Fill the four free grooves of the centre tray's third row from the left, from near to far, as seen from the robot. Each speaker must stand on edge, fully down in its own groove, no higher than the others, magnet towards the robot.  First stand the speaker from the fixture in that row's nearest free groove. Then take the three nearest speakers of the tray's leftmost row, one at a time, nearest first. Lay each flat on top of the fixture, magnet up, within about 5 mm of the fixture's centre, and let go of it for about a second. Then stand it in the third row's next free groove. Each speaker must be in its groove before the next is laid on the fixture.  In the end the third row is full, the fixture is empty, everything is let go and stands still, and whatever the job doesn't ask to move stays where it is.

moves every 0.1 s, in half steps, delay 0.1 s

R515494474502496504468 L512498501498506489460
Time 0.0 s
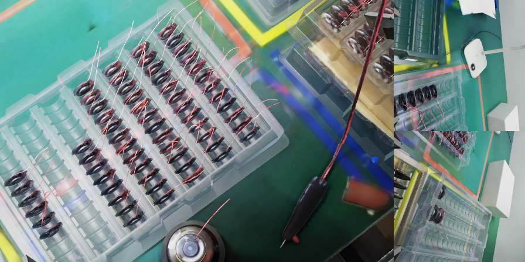C575 R567690354429557540549500587106e616651247 L435693254458560569587505549107e503647147

R528490449501490508468 L522496504496512479460
R538496443500492507476e547470458 L514486505499512482460e453502492
R530496440500492507493e552464457 L514486505499512482460e448500493
R526496429501490506500 L516490499496514479460
R522498434500492507500 L516488505499512482461
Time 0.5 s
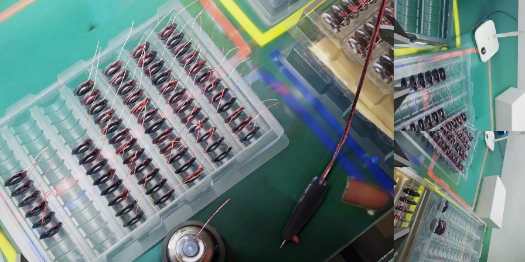C575 R572687343422551536542502591075e623646239 L442693254478568570591489540048e496648146

R515498434501492508500e537464458 L512488507498512483476
R508496429501490508500e543456460 L521492506497514478489e453506512
R508504429498490506500 L512488507499512482500e453504510
R499502432500490507500 L509492502496512482500
R490500427500490510500e528462469 L518494503497514478500
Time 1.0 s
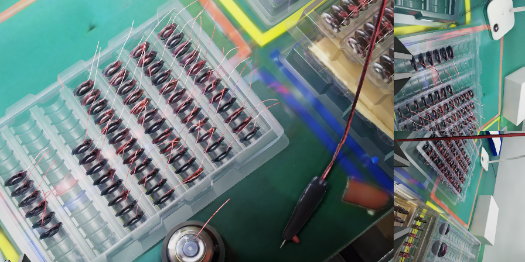C575 R574686327415544530534503594075e629638228 L448691255500572570592472529017e487649149

R490502433498490509500e538456479 L514492505497512480500
R488508429498488506500 L514494505496512482500
R481506428500490507500 L518492506497512478500
R479504434500492507500e522468484 L516494505497512480500e454494511
R475504436501490508500e531466496 L514494505497512480500e450490507
